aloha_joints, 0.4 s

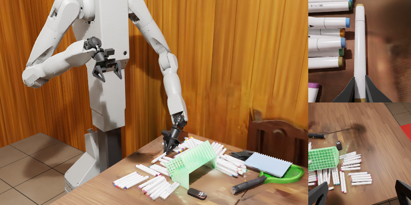R joints 14 -31 10 142 -68 -54 -60, 439 -212 522, 78 1 -63, 0 -100 -2, 89. L joints 17 30 -58 -56 9 -7 34, 457 114 21, 17 -68 -72, -97 -25 0, 13. Torso joints -37. Base. Head 8 66. Camera 1685 -935 920, -74 58 -34, 62 79 0
[0.297, 0.522, -1.008, -0.969, 0.152, -0.129, 0.599, 0.15, 0.237, -0.540, 0.170, 2.471, -1.196, -0.949, -1.039, 0.99, -0.037, 0.000, 0.000, 0.000, 0.143, 1.157]

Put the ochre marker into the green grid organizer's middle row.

[0.229, 0.629, -0.945, -1.202, 0.260, 0.016, 0.573, 0.00, 0.237, -0.540, 0.170, 2.471, -1.196, -0.949, -1.039, 0.99, -0.037, 0.000, 0.000, 0.000, 0.143, 1.159]
